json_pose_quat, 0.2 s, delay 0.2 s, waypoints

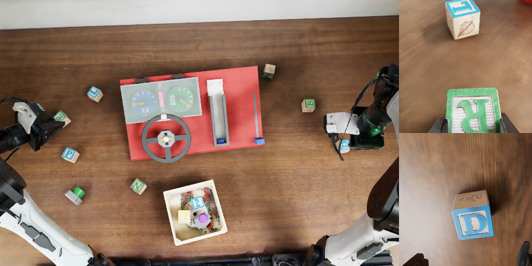R 310 -388 80, -4 -5 -100, 99 -12 -4, 54. L 415 416 33, 57 -68 -47, -76 -65 2, 30. Camera 34 36 895, 36 -2 -93, -4 -100 1
{"right": {"position": [0.310, -0.388, 0.080], "rotation": [0.003, 0.747, 0.665, -0.031], "gripper": 0.054}, "left": {"position": [0.415, 0.416, 0.033], "rotation": [0.223, 0.780, -0.354, 0.465], "gripper": 0.030}}

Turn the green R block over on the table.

{"right": {"position": [0.312, -0.386, 0.067], "rotation": [-0.007, 0.696, 0.718, -0.004]}, "left": {"rotation": [0.224, 0.780, -0.356, 0.463], "gripper": 0.000}}
